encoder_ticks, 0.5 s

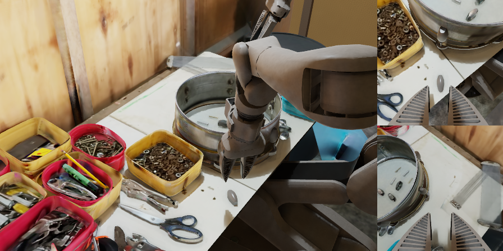R joints 47 -69 -130 -109 91 -61 13, 535 -263 216, 30 26 -92, 64 -77 0, 41. L joints -66 77 164 -133 -98 61 9, 353 268 99, 13 -13 -98, -70 -71 0, 40. Camera 49 1015 881, 40 -68 -61, -86 -51 0
2586,1258,568,810,3085,1353,2194,41,1294,2920,3919,529,934,2737,2152,40

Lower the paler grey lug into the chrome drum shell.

2586,1258,568,810,3085,1353,2194,42,1354,2917,3924,536,969,2692,2155,42
